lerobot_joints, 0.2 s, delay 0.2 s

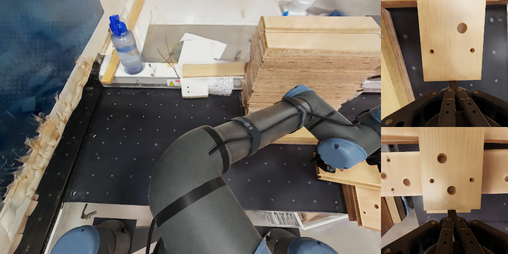R joints -143 -109 -101 -62 92 -135, 243 -834 109, 1 4 -100, 99 -16 1, 0. L joints -148 -136 -58 -74 88 40, 302 -445 103, -1 -4 -100, -99 16 0, 0. Camera 78 4 742, 48 4 -87, 5 -100 -1
{"right_j1.pos": -143.3, "right_j2.pos": -108.9, "right_j3.pos": -100.9, "right_j4.pos": -61.8, "right_j5.pos": 91.9, "right_j6.pos": -135.0, "right_grip.pos": 0, "left_j1.pos": -147.9, "left_j2.pos": -136.1, "left_j3.pos": -58.3, "left_j4.pos": -73.8, "left_j5.pos": 88.5, "left_j6.pos": 40.1, "left_grip.pos": 0}

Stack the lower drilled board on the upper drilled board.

{"right_j1.pos": -143.8, "right_j2.pos": -109.8, "right_j3.pos": -99.9, "right_j4.pos": -62.4, "right_j5.pos": 92.1, "right_j6.pos": -135.6, "right_grip.pos": 0, "left_j1.pos": -148.4, "left_j2.pos": -137.3, "left_j3.pos": -56.3, "left_j4.pos": -74.2, "left_j5.pos": 88.3, "left_j6.pos": 39.7, "left_grip.pos": 0}
